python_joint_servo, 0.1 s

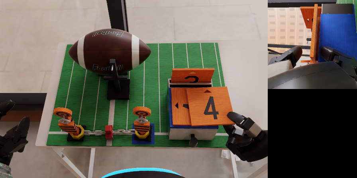R joints -34 -55 23 61 99 85 -1, 292 -223 99, 68 72 12, 8 8 -99, 35, tips -13 62 129, -14 105 126, -48 44 59. L joints 18 95 -34 -24 -102 -52 22, 269 273 243, 69 -64 32, 70 70 -10, 52, tips 12 56 125, 13 117 133, 47 44 55. Camera 3 -6 757, 52 3 -85, -3 -100 -5
right.servo_j([-0.597, -0.968, 0.399, 1.063, 1.728, 1.476, -0.021])
right.gripper.move(0.035)
right.move_thumb(-0.013, 0.062, 0.129)
right.move_index(-0.014, 0.105, 0.126)
right.move_middle(-0.048, 0.044, 0.059)
left.servo_j([0.320, 1.662, -0.598, -0.425, -1.788, -0.915, 0.383])
left.gripper.move(0.052)
left.move_thumb(0.012, 0.056, 0.125)
left.move_index(0.013, 0.117, 0.133)
left.move_middle(0.047, 0.044, 0.055)

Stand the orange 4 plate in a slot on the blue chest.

right.gripper.move(0.000)
right.move_thumb(-0.011, 0.077, 0.125)
right.move_index(-0.011, 0.095, 0.124)
left.gripper.move(0.058)
